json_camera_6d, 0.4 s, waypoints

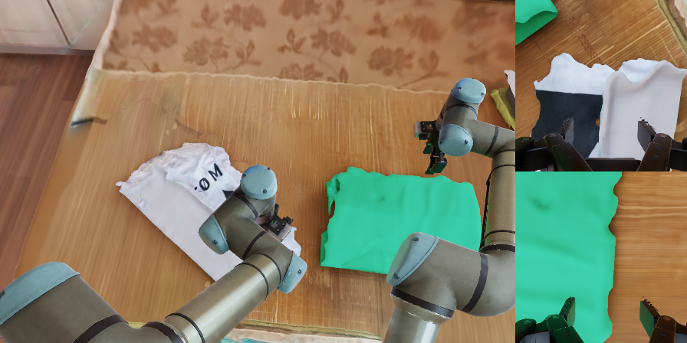R 522 -29 1335, 0 54 84, 9 -84 54, 70. L 0 174 1170, -1 50 87, -63 67 -39, 71. Camera 1257, 0 -50 -86
{"right": {"position": [0.522, -0.029, 1.335], "rotation": [-0.996, -0.080, 0.049, 0.094, -0.836, 0.541], "gripper": 0.070}, "left": {"position": [0.000, 0.174, 1.170], "rotation": [0.780, 0.545, -0.307, -0.625, 0.675, -0.392], "gripper": 0.071}}

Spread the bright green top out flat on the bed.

{"right": {"position": [0.530, -0.016, 1.352], "rotation": [-0.996, -0.080, 0.050, 0.094, -0.841, 0.533], "gripper": 0.060}, "left": {"position": [-0.001, 0.190, 1.187], "rotation": [0.768, 0.557, -0.317, -0.641, 0.669, -0.377], "gripper": 0.060}}
